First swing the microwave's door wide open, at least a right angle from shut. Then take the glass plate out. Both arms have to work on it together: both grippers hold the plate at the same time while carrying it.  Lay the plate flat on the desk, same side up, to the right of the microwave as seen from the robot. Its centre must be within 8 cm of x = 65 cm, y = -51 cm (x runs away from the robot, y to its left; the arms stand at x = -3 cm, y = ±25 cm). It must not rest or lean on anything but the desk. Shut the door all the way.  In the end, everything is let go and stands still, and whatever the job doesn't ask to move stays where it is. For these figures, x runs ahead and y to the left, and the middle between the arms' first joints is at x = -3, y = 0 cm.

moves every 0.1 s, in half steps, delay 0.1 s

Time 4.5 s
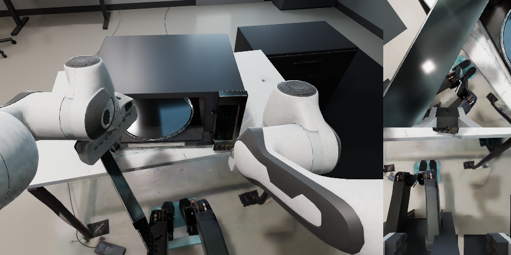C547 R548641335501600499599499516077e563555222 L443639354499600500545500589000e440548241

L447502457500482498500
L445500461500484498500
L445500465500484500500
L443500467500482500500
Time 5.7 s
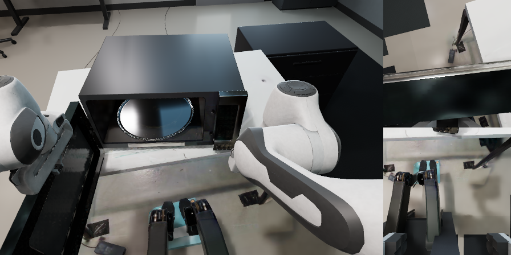C547 R548641335501600499599499516077e563555222 L408639337500600500511500599000e441549228

L482500498500494500500
L482500500
L478500500500494500500
L480500500
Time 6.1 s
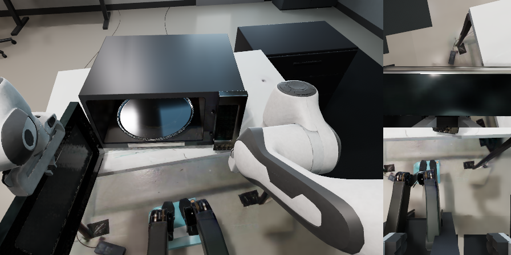C547 R548641335501600499599499516077e563555222 L403639336500600500506500600000e440549228

L486500501500496502500
L484500501500496502500
L482500500500496500500
L484500501500496500500
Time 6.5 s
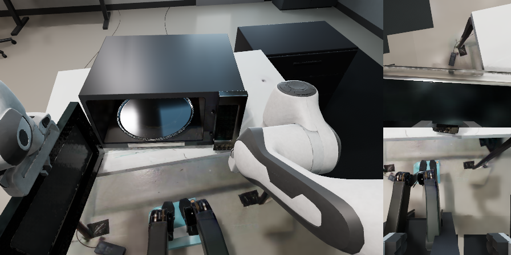C547 R548641335501600499599499516077e563555222 L400639336500600500503500600000e440549229

L490500499
hold
hold
hold
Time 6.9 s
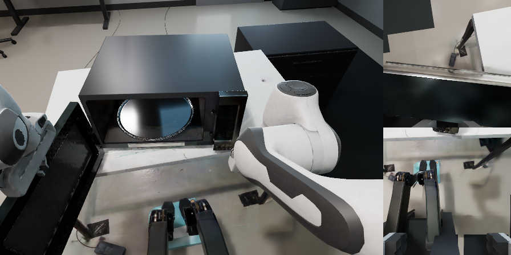C547 R548641335501600499599499516077e563555222 L398639336500600500501500600000e440549229

R487506509504486500472 L530500501500490500540
R474510518508474499472 L560500499500482500540
R476512518508478499483 L562498497500486500540
R479512516508478499500 L554498497500484500540
R478510520508474499506 L556498499500480498532
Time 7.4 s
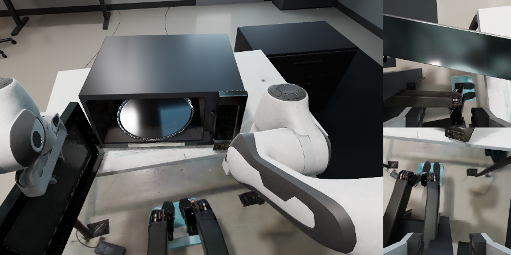C547 R544643338501600504595498530045e564554224 L408639336499600500491500600052e442549227

R477510516506480501500 L556500501500486498519
R478512518506478499500 L558500507500486496500
R478510522510472499500 L555504513503482494500
R478510520508478501500 L557506515501488494500
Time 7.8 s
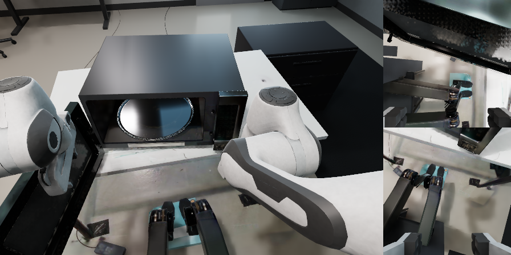C547 R540645341501600508589495544048e565553227 L418638336501600501481500598078e444549225

R478514518508480501500 L558506521503488494500
R480512522508476499500 L554508529503486490500
R476512520508478499500 L557510533505488490500
R478516520508478499500 L557512535503488488500
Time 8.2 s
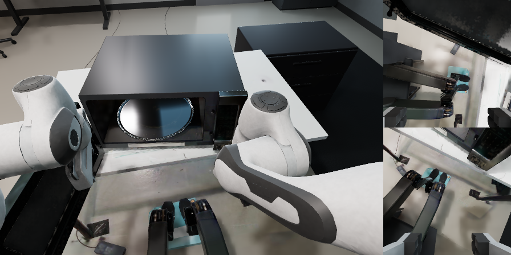C547 R534647345499599515579491561048e565552232 L431640341506600503470499595078e444549227

R480512524508476499500 L553512539505488486500
R478514522508478499500 L557514543505490486500
R476516526508478499500 L556518547505490486500
R475514528510476499500 L554520547505490486500
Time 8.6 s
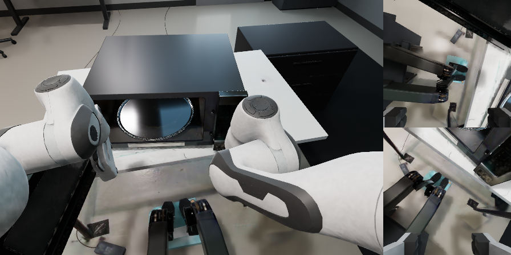C547 R530650350497598521568486572048e565550238 L443643349514599507462499593078e442549234

R480514524508478499500 L545518542505490488500
R480516526508478497500 L545522542507492487500
R477516528510476497500 L544524546507492485500
R478514526508480499500 L537522541507494489500
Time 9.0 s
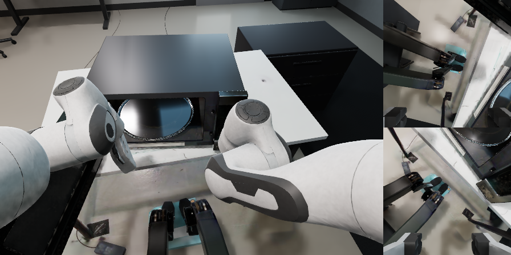C547 R525653355495596527554480582048e563549245 L452647358523597513456499590078e441549243

R479518528508480499500 L532528545507496489500
R477516532510476497500 L532526549509494487500
R480516526510482499500 L527528540507496489500
R482518527508482499500 L523532540507498489500
